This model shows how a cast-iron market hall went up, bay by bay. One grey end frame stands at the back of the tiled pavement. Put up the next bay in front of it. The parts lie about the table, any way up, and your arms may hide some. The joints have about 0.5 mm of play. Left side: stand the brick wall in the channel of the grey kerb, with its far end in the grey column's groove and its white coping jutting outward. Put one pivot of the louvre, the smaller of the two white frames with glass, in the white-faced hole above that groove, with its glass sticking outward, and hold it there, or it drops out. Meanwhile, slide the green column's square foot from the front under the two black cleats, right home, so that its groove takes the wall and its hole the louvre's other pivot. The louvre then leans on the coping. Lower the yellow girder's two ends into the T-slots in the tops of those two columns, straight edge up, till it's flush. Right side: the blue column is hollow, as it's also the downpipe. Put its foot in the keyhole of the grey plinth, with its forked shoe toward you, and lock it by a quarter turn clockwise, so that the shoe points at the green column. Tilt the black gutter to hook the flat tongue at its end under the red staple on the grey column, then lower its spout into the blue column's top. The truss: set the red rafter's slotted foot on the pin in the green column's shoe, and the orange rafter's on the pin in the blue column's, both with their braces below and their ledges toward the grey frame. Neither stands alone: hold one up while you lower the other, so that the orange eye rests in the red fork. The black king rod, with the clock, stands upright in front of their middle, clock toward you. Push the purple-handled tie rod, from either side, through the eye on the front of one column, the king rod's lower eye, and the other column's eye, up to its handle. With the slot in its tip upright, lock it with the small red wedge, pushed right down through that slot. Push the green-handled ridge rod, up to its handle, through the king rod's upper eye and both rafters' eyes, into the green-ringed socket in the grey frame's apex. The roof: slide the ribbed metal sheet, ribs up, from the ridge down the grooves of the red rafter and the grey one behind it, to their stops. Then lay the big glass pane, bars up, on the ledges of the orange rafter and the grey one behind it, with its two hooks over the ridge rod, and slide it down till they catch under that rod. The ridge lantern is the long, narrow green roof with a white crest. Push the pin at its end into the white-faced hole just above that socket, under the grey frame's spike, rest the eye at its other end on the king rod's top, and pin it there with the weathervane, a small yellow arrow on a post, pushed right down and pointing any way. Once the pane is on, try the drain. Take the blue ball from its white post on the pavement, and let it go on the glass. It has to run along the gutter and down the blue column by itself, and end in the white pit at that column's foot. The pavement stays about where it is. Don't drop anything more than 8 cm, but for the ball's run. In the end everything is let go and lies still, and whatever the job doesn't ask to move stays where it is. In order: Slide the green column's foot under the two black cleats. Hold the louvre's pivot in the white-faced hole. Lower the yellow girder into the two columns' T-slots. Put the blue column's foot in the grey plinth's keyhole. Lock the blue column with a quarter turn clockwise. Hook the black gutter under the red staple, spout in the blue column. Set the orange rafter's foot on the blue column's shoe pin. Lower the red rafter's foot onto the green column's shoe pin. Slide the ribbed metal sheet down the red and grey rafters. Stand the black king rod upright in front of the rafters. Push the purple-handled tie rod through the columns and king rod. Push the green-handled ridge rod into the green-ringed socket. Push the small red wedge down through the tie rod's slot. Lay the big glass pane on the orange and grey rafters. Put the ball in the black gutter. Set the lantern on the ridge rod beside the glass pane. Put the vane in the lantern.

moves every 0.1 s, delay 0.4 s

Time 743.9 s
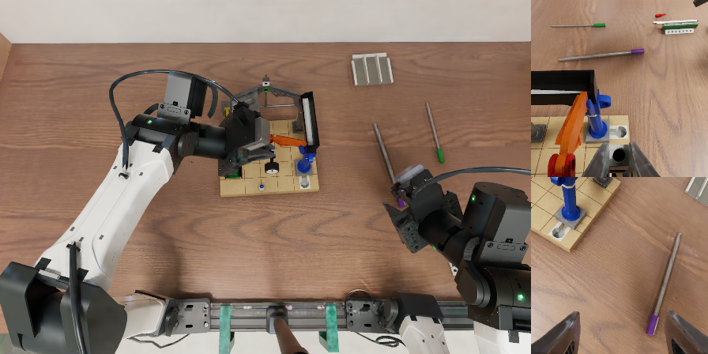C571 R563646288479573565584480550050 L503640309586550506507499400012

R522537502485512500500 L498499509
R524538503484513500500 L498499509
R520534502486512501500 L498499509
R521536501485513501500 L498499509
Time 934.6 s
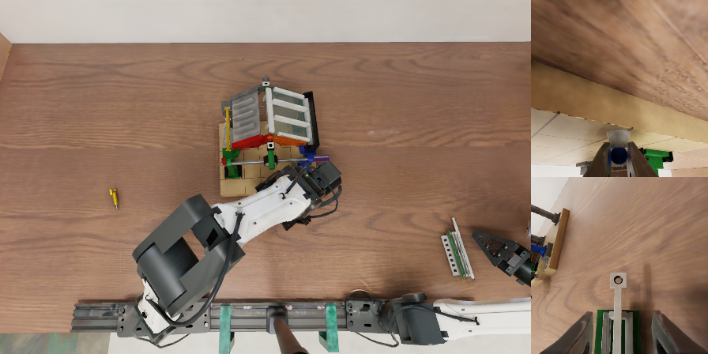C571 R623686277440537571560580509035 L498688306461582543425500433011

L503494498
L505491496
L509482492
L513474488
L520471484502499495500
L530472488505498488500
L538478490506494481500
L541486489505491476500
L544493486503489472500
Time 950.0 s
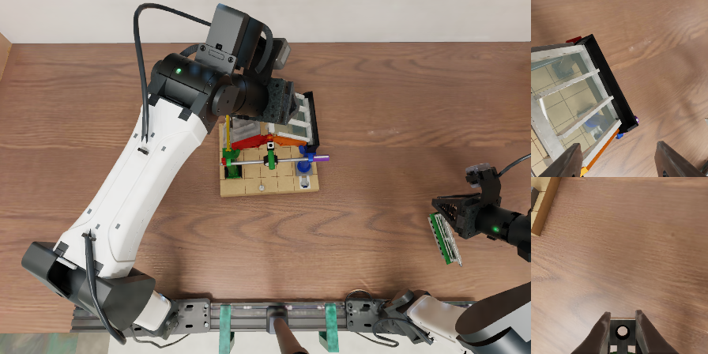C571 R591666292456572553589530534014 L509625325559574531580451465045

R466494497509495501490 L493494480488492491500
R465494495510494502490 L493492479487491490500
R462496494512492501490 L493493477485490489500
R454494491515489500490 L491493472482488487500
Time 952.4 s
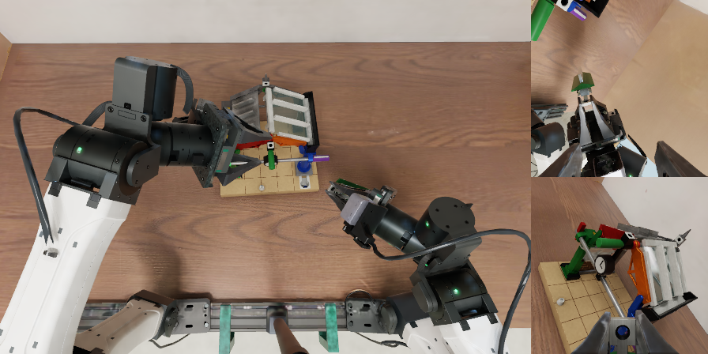C571 R526635289423521560542446573014 L498613298583552521531427560045

R478467491508496507490 L499504492
R485473495506498506490 L499504492
R486473494505498507490 L499504493
R483471492505497508490 L500503495
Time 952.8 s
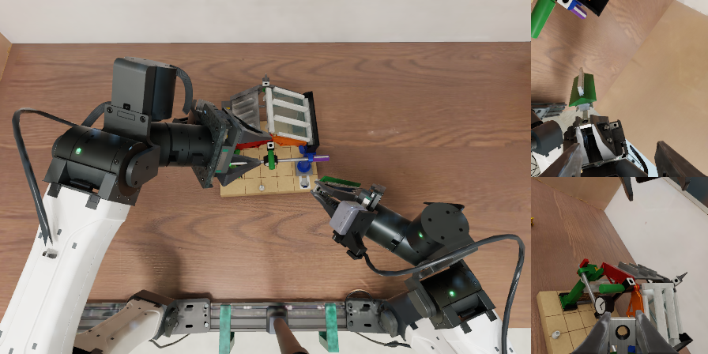C571 R518627286417511555539441571014 L498613298583552521531427561045

R481468488506495509490 L500502498
R487474493504498508490 L500502498
R489478498504497507490 L500502498
R490479501504496507490 L500502498
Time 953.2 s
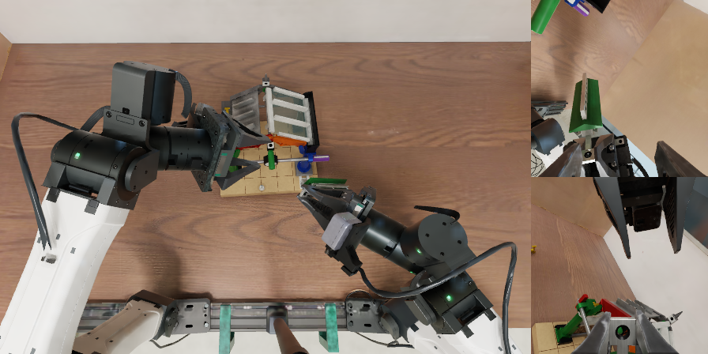C571 R512618281413501549538437568014 L498614297583552520531427561045

R489480501504495506490 L500502498
R489483498503494505490 L500502499
R492486497502494504490 L500502499
R494488499503493504490
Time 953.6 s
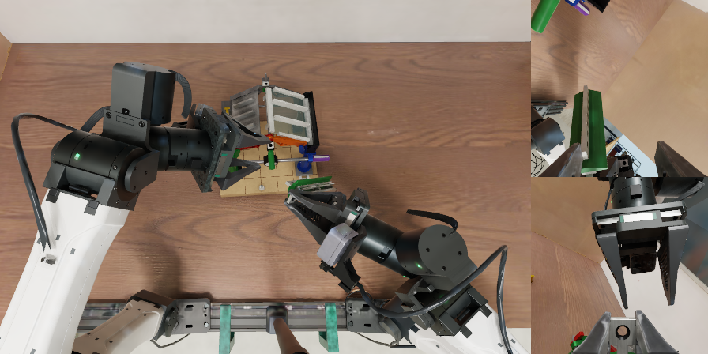C571 R507611279411490544539435565014 L498614297583552520531427561045

R494488500505493504490
R494490502505492503490
R496493505505493502490
R497494505504494501490
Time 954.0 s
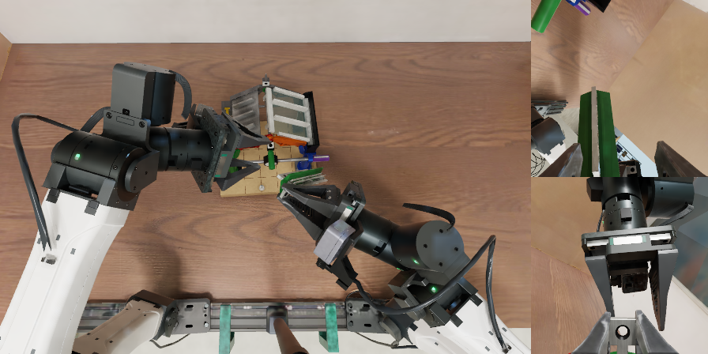C571 R504607279409483538539434564014 L498614297583552520531427561045

R497494503504493501490
R498492502506493502490
R500493502504495501490
R500496502501497500490
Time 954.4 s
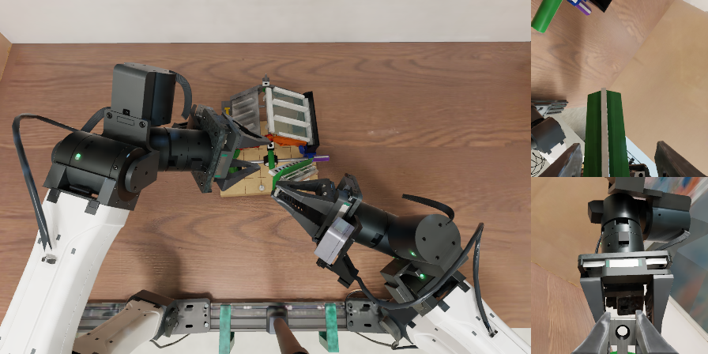C571 R502605279407478530536430562014 L498614297583552520531427561045

R501495502
R502494503
R502494504
R503495505
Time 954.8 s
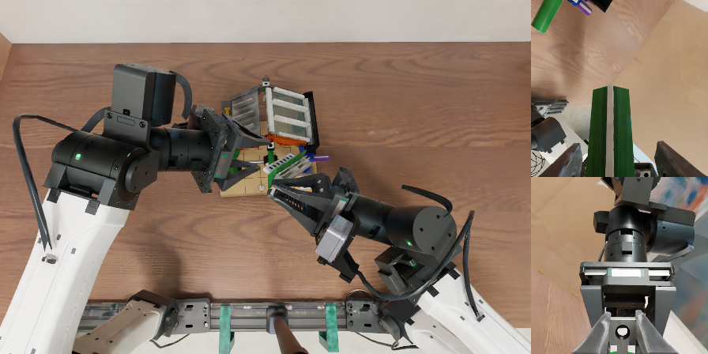C571 R501604279405476522532427560014 L498614297583552520531427562045

R503494505
R503494505
R502494505
R502494505
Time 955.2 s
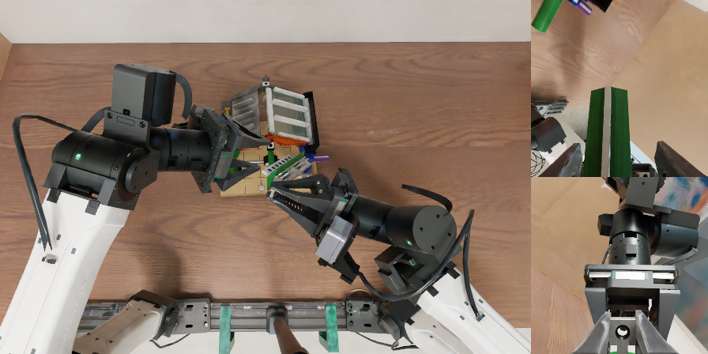C571 R501604278405477521532427561014 L498614297583552520531428562045

R502494506
R502494505
R503494505
R503494505
R503494505
R503494505
R503494505
R503491505
R502490503501501502490
R501495502
R501502503499500500490
R500504503
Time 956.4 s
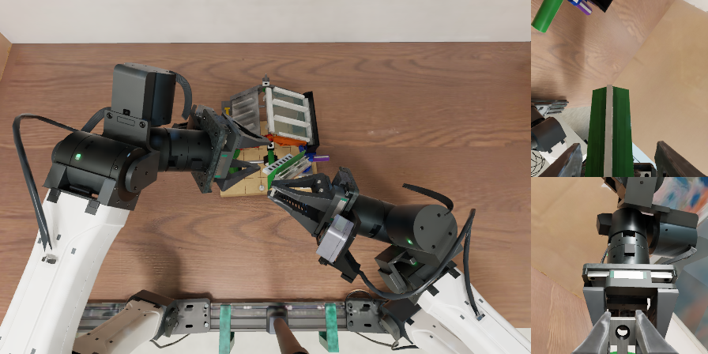C571 R501603279405476522532427560014 L498614297583552520531428562045

R500504503
R500503502
R500503502
R500503502
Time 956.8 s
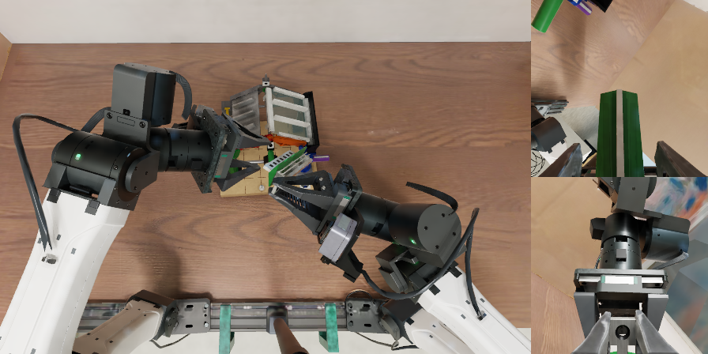C571 R502602279406475521533427560014 L498614297583552520531428562045

R500503502
R500503502
R501503502
R501502502
R500502501
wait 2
L503502500
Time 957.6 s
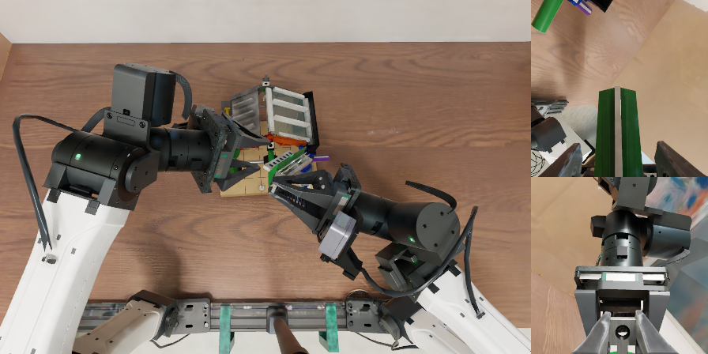C571 R502602280406475522533427560014 L498614296583552520531428562045

L507503500
L512506502
L515508504
L511509504
L509509505499497502500
L508509506499497502500
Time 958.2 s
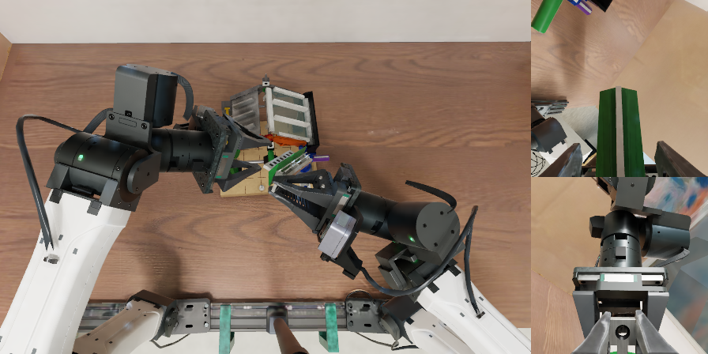C571 R502602280406475522533427560014 L500615296584551519531426560045

L508508506499497502500
L507509507499497502500
L506508507499497502500
L506509507498497503500
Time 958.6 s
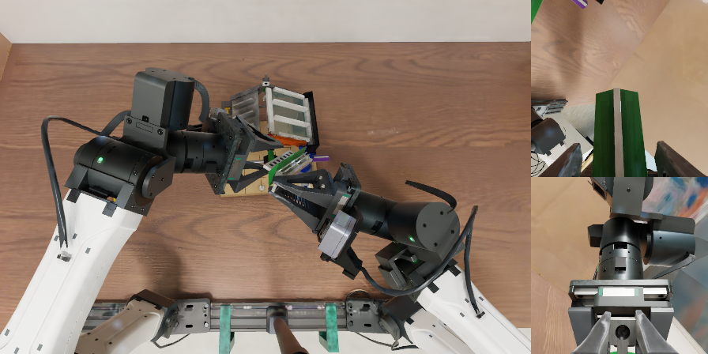C571 R502602280406475522533427560014 L504617296584550518532426559045

L507509508498497503500
L506509508499497502500
L504509509499496502500
L502509508498496502500
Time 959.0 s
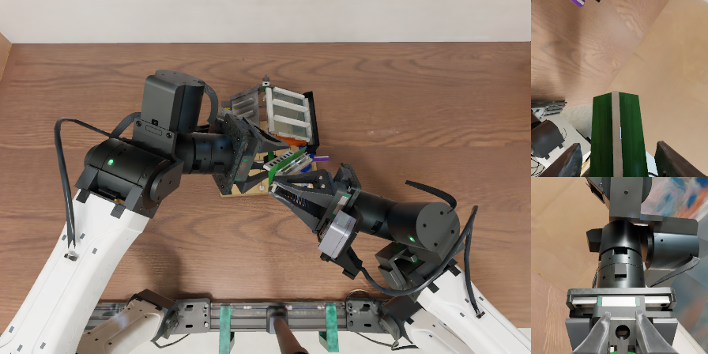C571 R502602280406475522533427560014 L506617296584551518532426559045

L501507507498497502500
L501506507498497502500
L501506506499497502500
L501506507499497502500
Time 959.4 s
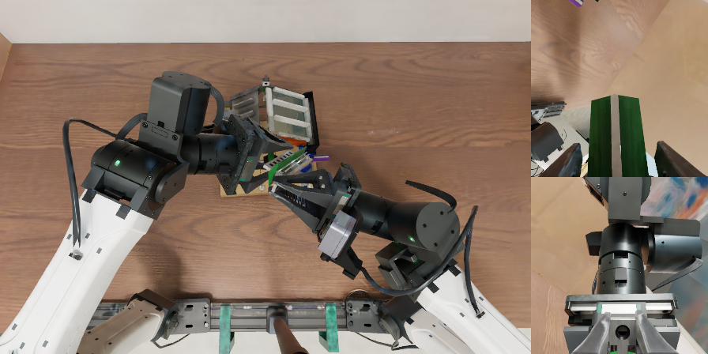C571 R502602280406475522533427560014 L507618297584551519531426559045

L501506506499498502500
L501505506499498502500
L501505506499498502500
L501505506499498502500
L501505506499498502500
L501505506499498502500
L501505506
L501502504
L501500503
L501498502
L501498502
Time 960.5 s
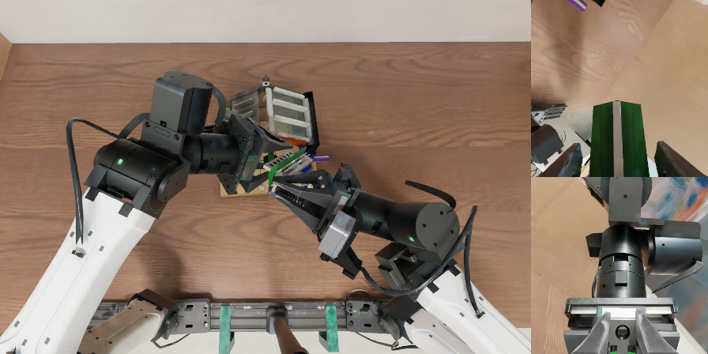C571 R502603280405476522533427561014 L507620298583552519532427560045

L501498502
L501498501
L501498501
L501498501
L501498501
L501498501
L501498501
L500498502500499500460
L500498502500500500460
L500497501501500500479
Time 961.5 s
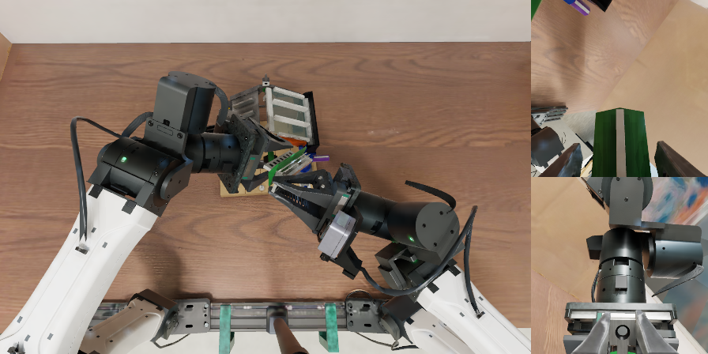C571 R502603280405476522533427561014 L507620298583553519532428561045

L500497501
L500497501
L500497501
L500497501
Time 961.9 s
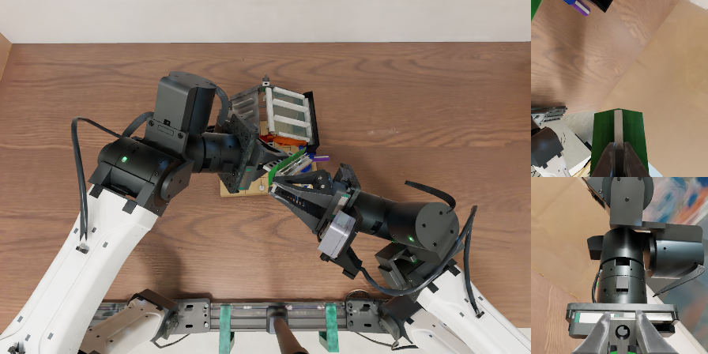C571 R502603280405476522533428561014 L507620298582553520532428561005

L500497501
L500497501
L500497501
L500498501
L500498501
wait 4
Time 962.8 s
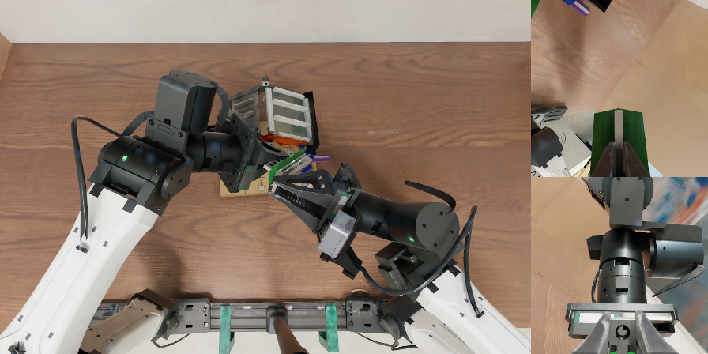C571 R502603280406475522533428560014 L507620298582553520532428561005

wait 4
R500500499500500500521
R500500499500500500521
R500500500500500500516
hold
L500501498
L500501498
L500501498
L500501498
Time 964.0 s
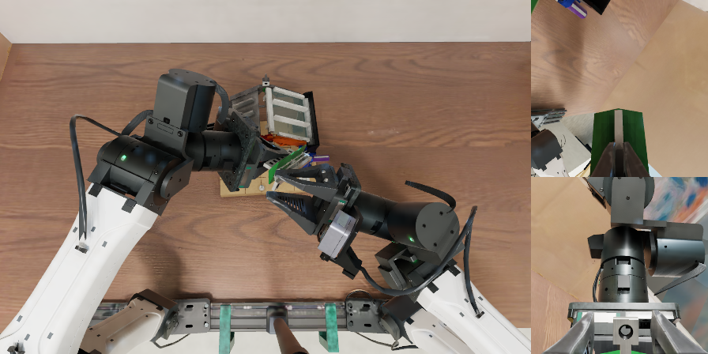C571 R502603280406475522533427560033 L507620299582553521532427561005

L500501498
L500501498
L501501498
L501501498
L500501498
hold
hold
L501501498
L501501498
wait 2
R506502499
R512503498
R517507497
R519506494
R517505492 L500501498
R514505492 L500501498
R511505493498498500500
R507504495
R506504496
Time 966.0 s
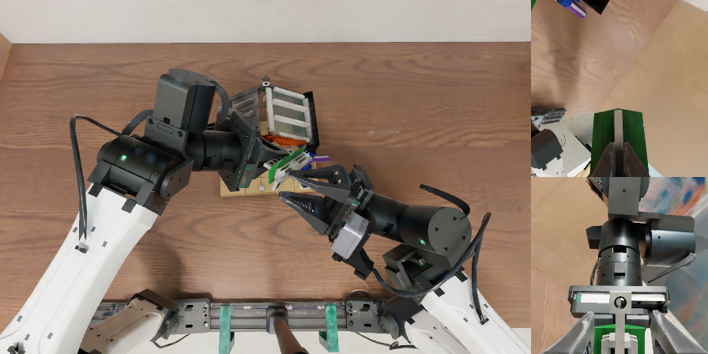C571 R508604280406475524534427559034 L507619299582553521532427561005

R507505497
R509505496
R509504496
R506504496
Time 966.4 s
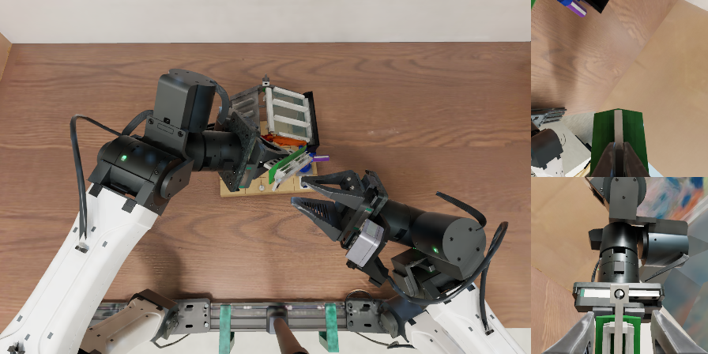C571 R511604278406475523534426559034 L507620299582553520532427561005

R503503497498498500500
R502502498
R502502499
R501502499
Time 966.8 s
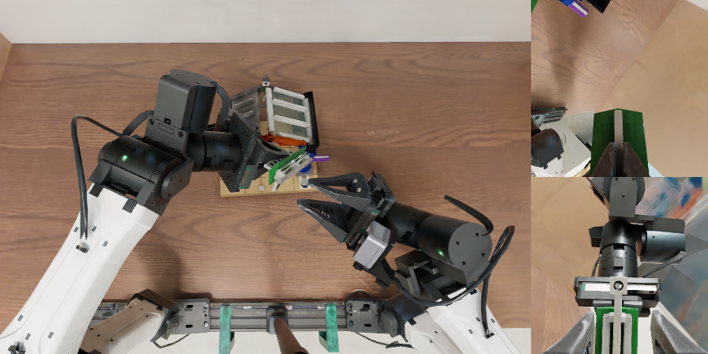C571 R513605278406475523534426558034 L507620299582553520532427561005

R501502499
R501502500
R501502500
R501502500
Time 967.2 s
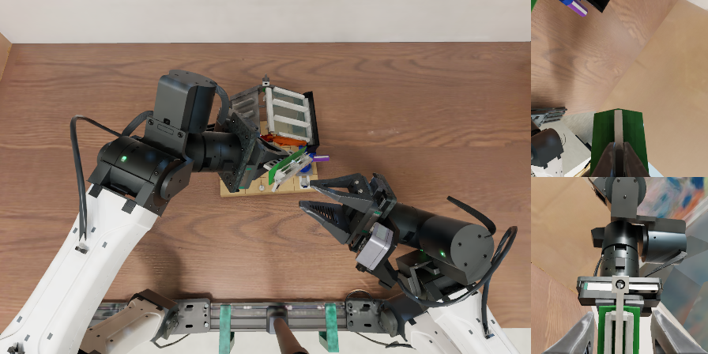C571 R513605277406475522533426559034 L507620298582553520532427561005

R501502500
R501502500
R501502500
R501502500
R501502500
R501502500
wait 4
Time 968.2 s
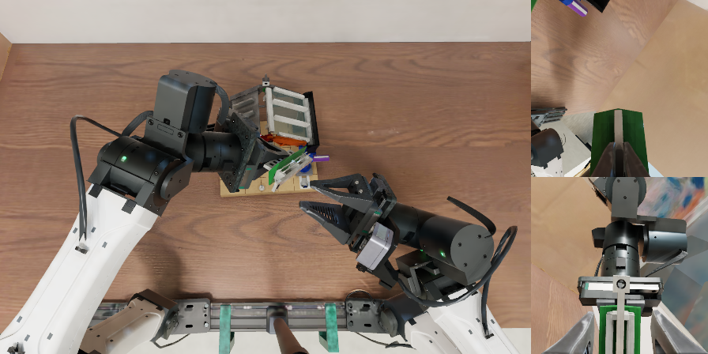C571 R513605277406475522533427560034 L507620298582553520532427561005

L499494503502500502496
L499487505504500505496
L499471512510500509496
L499458521516500513496
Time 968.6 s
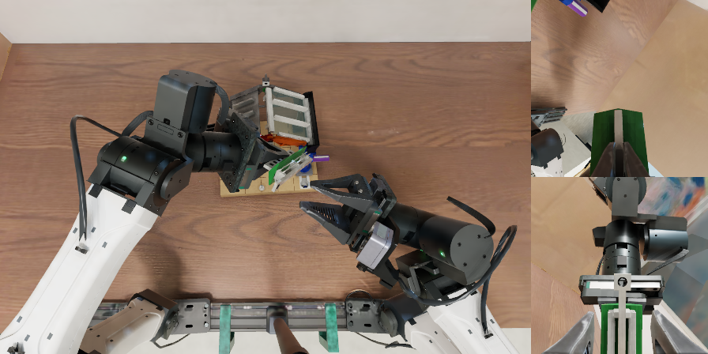C571 R514606277406475522533427560034 L507620298582553520532427561005

L498463526519500517496
L497472528521499519496
R499501501498501501540 L495487530521499521496
R498502502497501502540 L493496531521499522496
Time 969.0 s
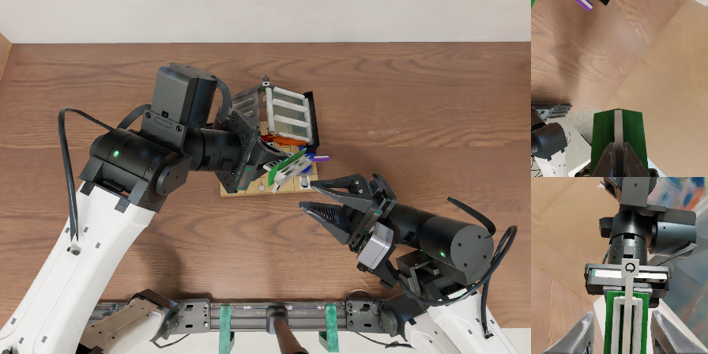C571 R514605277406475522533427560034 L507613297579558519538429560005

R496505507492505507538 L492502532521498523496
R495507513488508511520 L492503532522498524496
R494509518484511514509 L491503531522498524496
R495509523481513515500 L489502531521498525496
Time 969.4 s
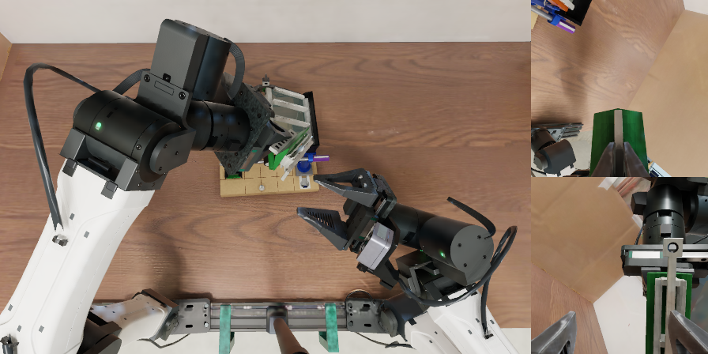C571 R514606277406475522533428560073 L507606302568567528551428547005

R496510526480515516500 L488502532521498526496
R497510527479516517500 L488501532521497525496
R498512528479516517500 L488501532521497525496
R499513529479516517500 L488499532522497525496
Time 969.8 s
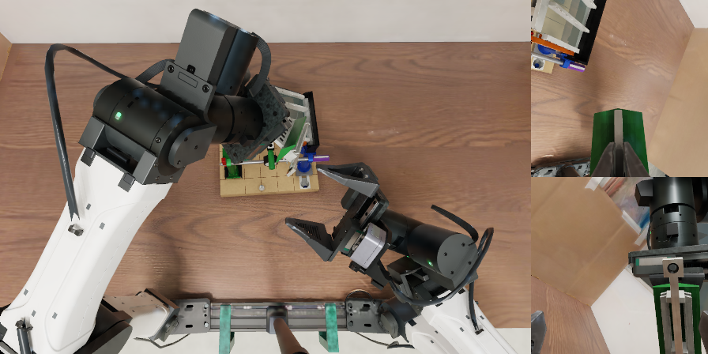C571 R511609278410468530544439565092 L507607307555574539566433534005

R499514529478516516500 L489497532522498525496
R499515527478516516500 L488497531521497526496
R500516525479516516500 L487499531521497526496
R500519525479516516500 L488499531521497526496
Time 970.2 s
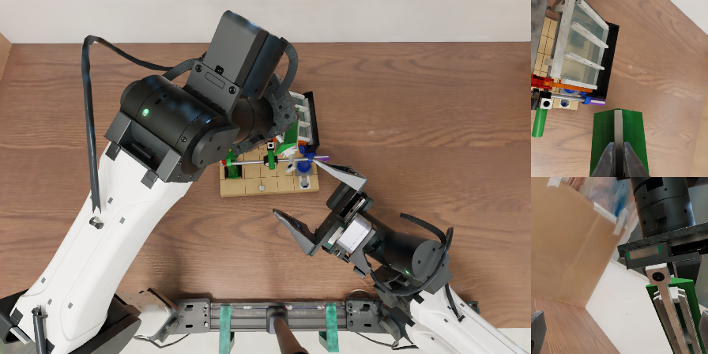C571 R509611284421460546560459568092 L506609312539577551580444523005

R500525525479516516500 L486504529519497528496
R500529524479515516500 L485508526518496529496
R501531522479515515500 L486520526518496528496
R500532521479515515500 L486530525517496528496
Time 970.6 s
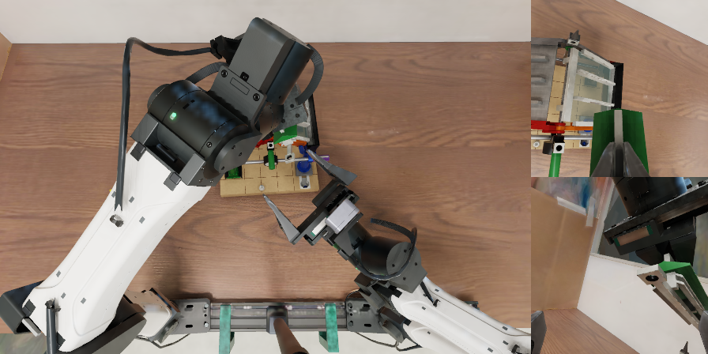C571 R507615290433460563573483566092 L505607319526571566589457511005

R500529520480514516500 L482536520516496527496
R499526520482514516500 L480531516515496525496
R499512515488511515500 L480517510512496520496
R497510514489511515500 L481510511509495516496
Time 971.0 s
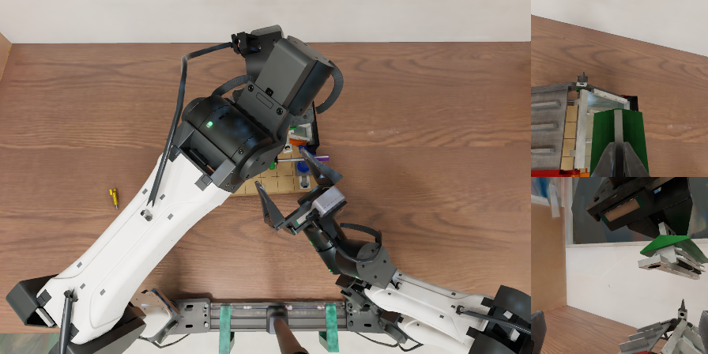C571 R505626296448466578582506557092 L506615326512563577597476505005

R495511513489510516500 L483504512508495511496
R494510511490508514500 L485502511506495508496
R495508509491508513500 L487501508504496507496
R494506507493507512500 L487498508504496505496
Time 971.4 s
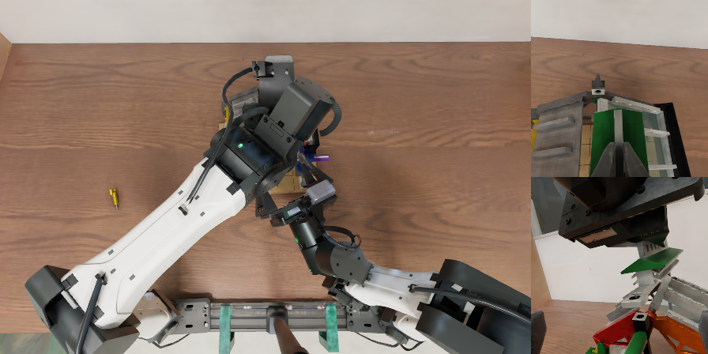C571 R505635301461475589586524544092 L504626330502556583600492503005

R492507507493506510500 L487498508504495505496
R492508506494505508500 L487498508503495505496
R492505505495504507500 L487498508503495504496
R492503503496502505500 L487497508503495504496
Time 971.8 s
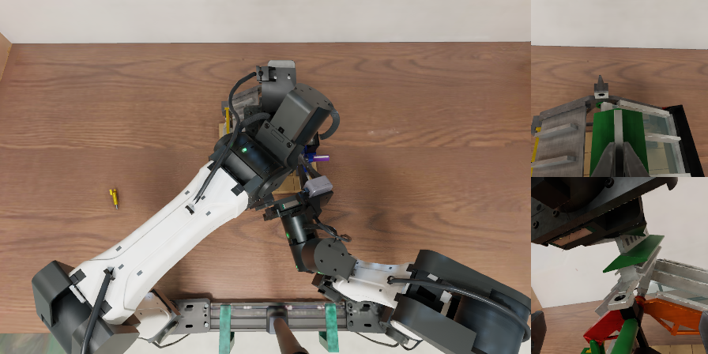C571 R505639304471481594586538534092 L504628331501553585600495502005

R491503502496502505500 L487498508503495504496
R490503502496502506500 L488498507503495504496
R489504503496503506500 L488498507503495504496
R490503502497502504500 L488497507502495504496
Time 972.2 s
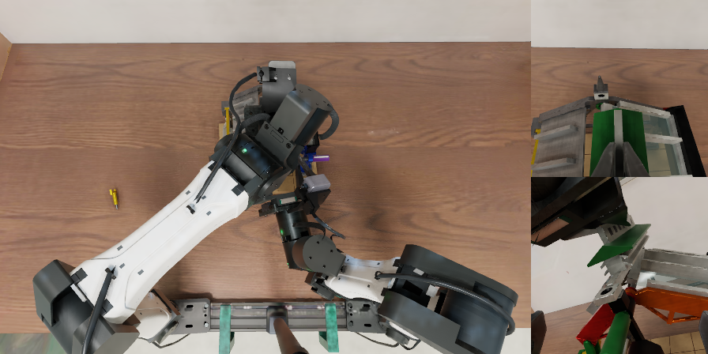C571 R505642306477485596585544527092 L504629332501553585600496502005

R491500501498501503500 L488497507502495504496
R491498500 L488497507503495504496
R491497500 L488497507503495504496
R491496499 L488497506503495504496
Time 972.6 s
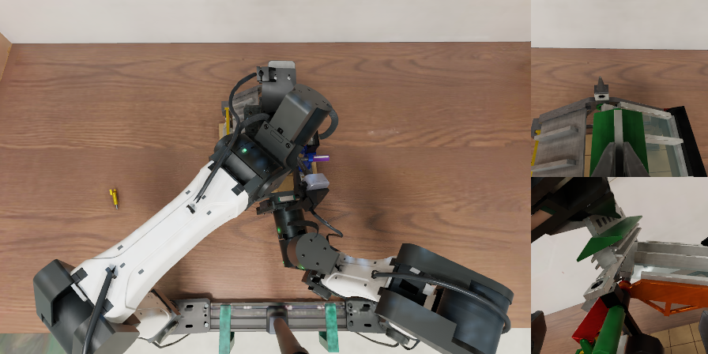C571 R504644307480488597584549523092 L504629332501553585600496502005

R490496499 L488497507503495504496
R490496499 L488497507503495504496
R490496499 L488497507503495504496
R490496499 L488497506502495504496
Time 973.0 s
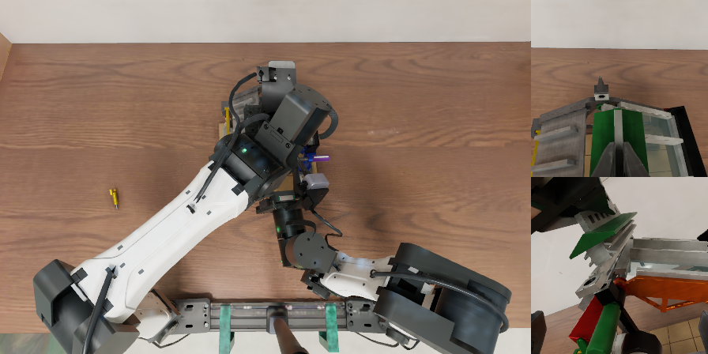C571 R505644307481489598584550522092 L504629332501553585600496502005

R490496499 L488497506502495503496
R493498500 L490497506502495503496
R496500500 L491498505502496503496
R498501500 L492498505502496503496
L492498505502496503496
R498500500 L492498505502497502496
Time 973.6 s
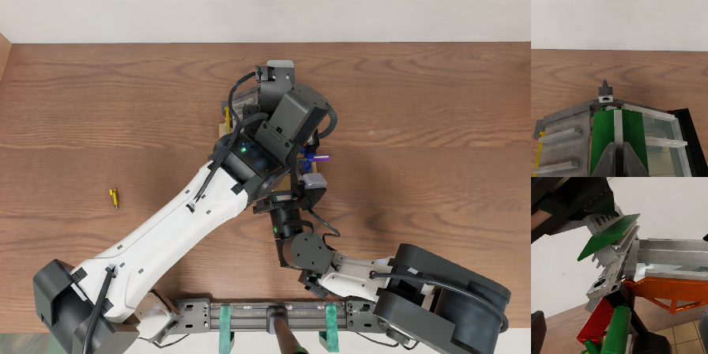C571 R503643307481488597583551523092 L503629332499552585600497503005

R498500500 L493498504501497502496
R498500500 L493499504501497502496
R498500500 L493499504501497502496
R498500500 L493499504501497503496
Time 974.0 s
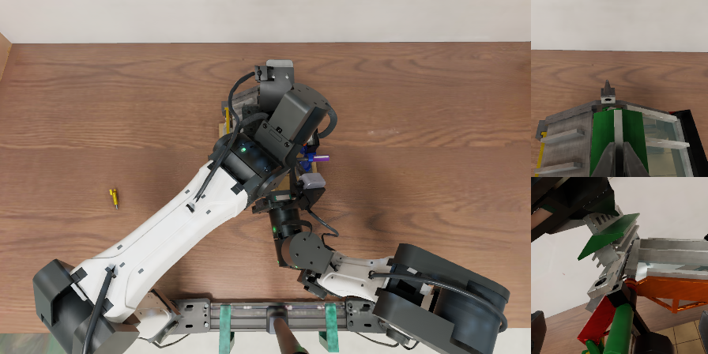C571 R503643307481488597583551522092 L502628332499552585600497503005

L493499504501497503496
L493499504501497502496
L493499504501497502496
L493499504501497502496
L493499504501497503496
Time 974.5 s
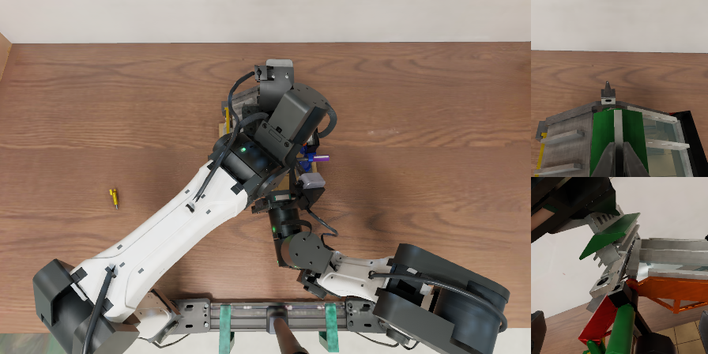C571 R502643307481488597583551522092 L502628332499552585600497503005

L493499504501497502496
L494499503501497502496
L495499503501498502496
L495499503501498502496
L495499503501498502496
L495499503501498502496
L495499503501498502496
L496499502
L498500502
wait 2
